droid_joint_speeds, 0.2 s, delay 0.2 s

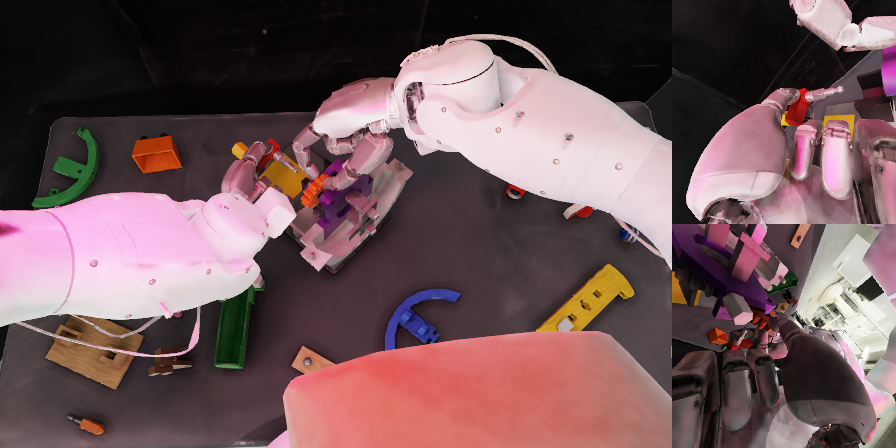R joints 96 -18 -15 67 -77 19 24, 468 89 225, -37 36 -86, -72 -69 3, 11, tips -42 -84 195, -42 -102 194, -25 -78 96, -5 -81 91, 14 -87 81. L joints 123 -31 -66 108 110 -6 29, 532 165 194, 90 -44 -5, -5 2 -100, 15, tips -43 83 193, -44 107 194, -26 76 99, -5 79 94, 13 84 84. Camera 175 75 803, 37 -1 -93, -3 -100 0

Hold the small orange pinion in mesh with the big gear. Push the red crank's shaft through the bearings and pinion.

[-0.03, 0.01, -0.01, -0.05, -0.03, -0.02, 0.04, 1.00, 0.000, 0.000, 0.000, 0.000, 0.000, 0.000, 0.000, 0.000, 0.000, 0.000, 0.000, 0.000, 0.000, 0.000, 0.000, 0.00, 0.00, 0.00, 0.00, 0.00, 0.00, 0.00, 1.00, 0.000, 0.000, 0.000, 0.000, 0.000, 0.000, 0.000, 0.000, 0.000, 0.000, 0.000, 0.000, 0.000, 0.000, 0.000]
